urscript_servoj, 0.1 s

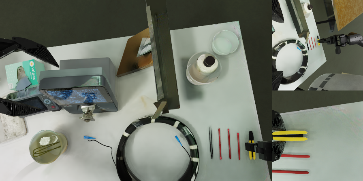R joints 94 -89 -56 -121 63 -39 41, 193 -383 17, 0 0 -100, 0 100 0, 19. L joints 49 102 56 -106 63 4 -85, 351 204 418, -29 -78 -55, -94 35 0, 92. Camera 284 -1 840, 14 7 -99, 0 -100 -7
servoj([1.6465, -1.5498, -0.9751, -2.1137, 1.0989, -0.6885, 0.7087]) # right
rq_move(203) # right
servoj([0.8620, 1.7771, 0.9693, -1.8434, 1.0956, 0.0614, -1.4762]) # left
rq_move(0) # left

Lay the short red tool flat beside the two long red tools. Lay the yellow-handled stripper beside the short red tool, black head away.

servoj([1.6475, -1.5475, -0.9738, -2.1155, 1.0942, -0.6822, 0.7127]) # right
rq_move(160) # right
